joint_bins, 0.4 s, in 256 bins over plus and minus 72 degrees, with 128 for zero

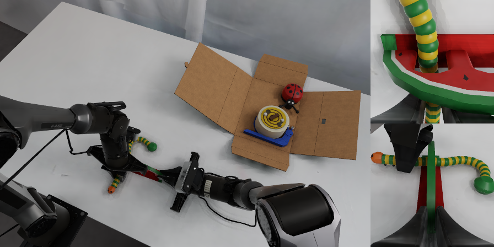R joints 23 131 -51 -60 -62 14, 219 103 21, -6 94 -35, 100 7 1, 8. L joints -12 97 -39 -8 51 -17, 173 215 16, -25 -2 -97, 7 -100 0, 15. Camera 26 -50 732, 45 20 -87, 41 -91 0

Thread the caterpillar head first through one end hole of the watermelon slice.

128 128 128 128 128 128 0 115 118 139 112 120 89 0
